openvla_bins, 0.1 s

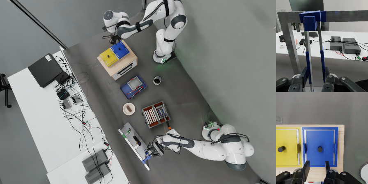R -191 -462 1193, 4 13 99, 78 -62 6, 33. L 90 578 1194, -72 66 22, -65 -75 12, 34. Camera 1479, 0 -17 -99

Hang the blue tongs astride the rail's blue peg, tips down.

128 128 128 128 128 128 101 128 128 128 128 128 128 112
